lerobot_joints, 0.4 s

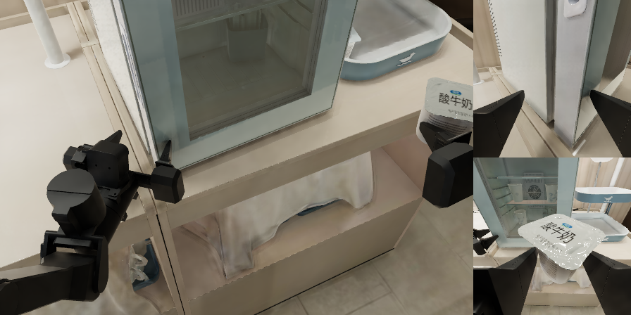R joints 1 26 34 -24 0 -1, 248 -331 259, 96 2 -28, 2 -100 1, 52. L joints -32 137 77 59 9 0, 521 -14 95, 76 -65 -2, -65 -76 1, 86. Camera 41 38 615, 57 -27 -77, -42 -91 0
{"right_j1.pos": 1.2, "right_j2.pos": 26.4, "right_j3.pos": 34.1, "right_j4.pos": -24.2, "right_j5.pos": 0.4, "right_j6.pos": -0.6, "right_grip.pos": 61, "left_j1.pos": -31.5, "left_j2.pos": 137.2, "left_j3.pos": 77.1, "left_j4.pos": 59.1, "left_j5.pos": 8.7, "left_j6.pos": -0.4, "left_grip.pos": 99}

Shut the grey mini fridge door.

{"right_j1.pos": 1.2, "right_j2.pos": 26.4, "right_j3.pos": 34.1, "right_j4.pos": -24.2, "right_j5.pos": 0.4, "right_j6.pos": -0.6, "right_grip.pos": 56, "left_j1.pos": -30.9, "left_j2.pos": 138.3, "left_j3.pos": 79.3, "left_j4.pos": 57.9, "left_j5.pos": 9.5, "left_j6.pos": -0.1, "left_grip.pos": 100}
